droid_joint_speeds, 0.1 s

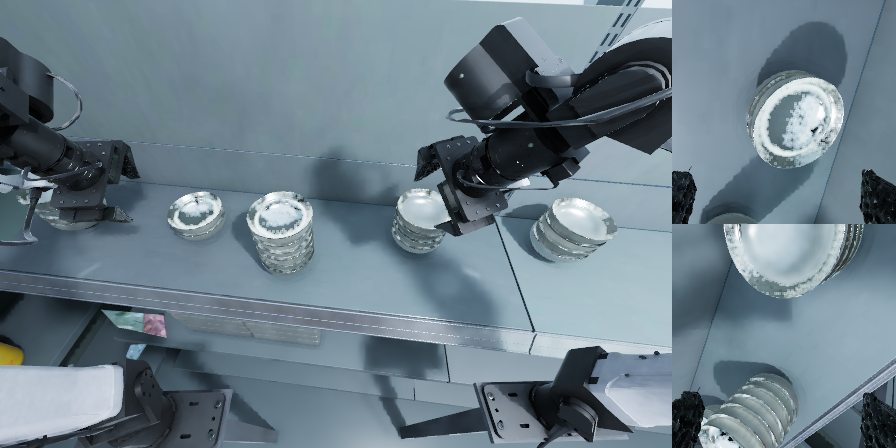R joints 42 78 80 -65 8 108, 252 -117 236, 42 19 -89, -83 -32 -46, 79. L joints 18 79 74 -63 7 -76, 303 387 196, 39 0 -92, 92 4 39, 80. Camera -35 44 527, 64 -3 -77, -3 -100 2

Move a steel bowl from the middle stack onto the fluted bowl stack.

[-0.40, -0.17, -0.01, -0.19, -0.06, -0.13, 0.15, -0.48, -0.21, -0.06, -0.12, -0.09, -0.26, 0.15]
